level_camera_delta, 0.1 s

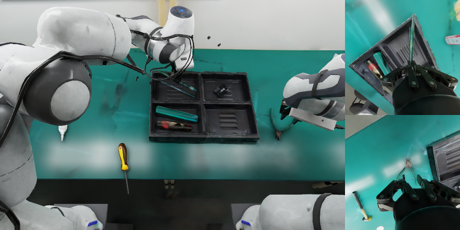R 480 754 387, 0 100 0, -91 0 41, 44. L 29 745 577, -1 100 2, 55 -2 84, 12. Camera 847, 1 88 47, 100 -1 0

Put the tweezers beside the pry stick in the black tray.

R500500500500500500501 L510537507497504499488
